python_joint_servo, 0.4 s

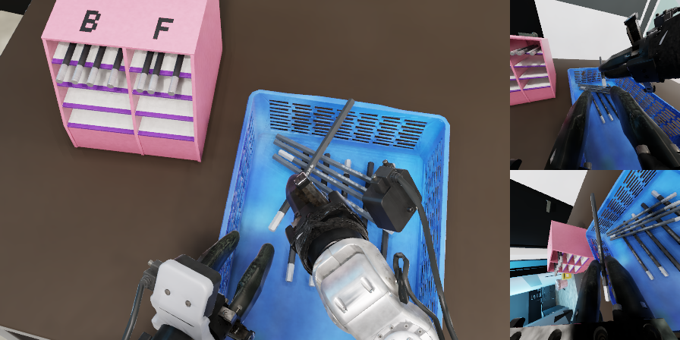R joints -32 4 16 -6 87 30 -62, 354 37 146, 69 43 -58, -16 -69 -71, 6. L joints 19 9 -15 -45 -9 31 6, 276 71 147, 96 -23 -14, -20 -96 18, 24. Camera 77 0 730, 43 14 -89, 30 -95 0
right.servo_j([-0.567, 0.067, 0.286, -0.105, 1.523, 0.515, -1.074])
right.gripper.move(0.006)
left.servo_j([0.325, 0.152, -0.266, -0.791, -0.157, 0.543, 0.112])
left.gripper.move(0.024)

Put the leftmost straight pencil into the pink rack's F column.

right.servo_j([-0.549, 0.073, 0.334, -0.150, 1.510, 0.445, -1.076])
right.gripper.move(0.000)
left.servo_j([0.329, 0.162, -0.290, -0.807, -0.155, 0.560, 0.119])
